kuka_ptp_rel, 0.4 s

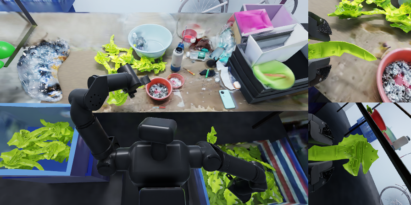R joints 43 -67 49 -81 -119 -70 70, 133 -433 -148, 87 47 -16, 34 -80 -49, 36. L joints 25 165 35 -110 125 51 11, 483 181 131, 44 18 -88, -75 -46 -47, 36. Camera -143 39 1073, 49 -3 -87, -3 -100 2

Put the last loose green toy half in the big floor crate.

R: PTP_REL {A1 3.54, A2 0.18, A3 1.95, A4 -1.85, A5 -2.99, A6 -0.62, A7 -7.52}
R: GRIP(9.4)
L: PTP_REL {A1 2.18, A2 -1.40, A3 2.98, A4 1.22, A5 2.39, A6 2.50, A7 4.53}
L: GRIP(9.4)
